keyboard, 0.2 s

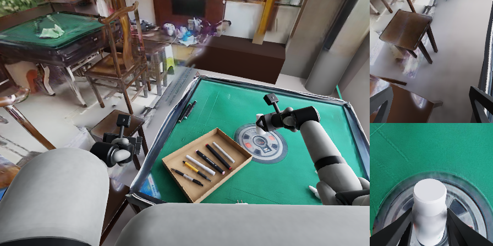R 331 576 561, -27 75 61, 93 4 37, 37. L -246 575 463, -13 66 74, 98 20 -1, 89. Base. Camera 677, -1 72 70, 100 1 0

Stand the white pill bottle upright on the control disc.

R> d2 f10 s4 i7 j2 x37
